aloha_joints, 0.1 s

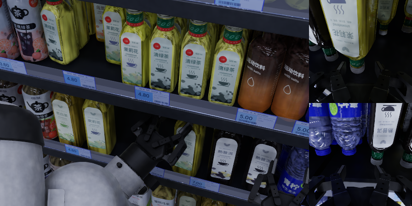R joints -102 43 39 -158 113 94 -68, 420 -417 154, 97 -6 24, 7 100 0, 56. L joints -95 56 39 -135 135 88 -71, 488 -156 155, 80 -47 37, 50 86 0, 56. Camera -116 -291 809, 68 21 -70, 30 -95 0
[-1.656, 0.980, 0.689, -2.350, 2.361, 1.534, -1.248, 0.66, -1.772, 0.756, 0.676, -2.750, 1.976, 1.646, -1.181, 0.66]

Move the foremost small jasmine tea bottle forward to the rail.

[-1.652, 0.949, 0.804, -2.456, 2.563, 1.546, -1.396, 0.66, -1.772, 0.756, 0.676, -2.750, 1.976, 1.646, -1.181, 0.66]
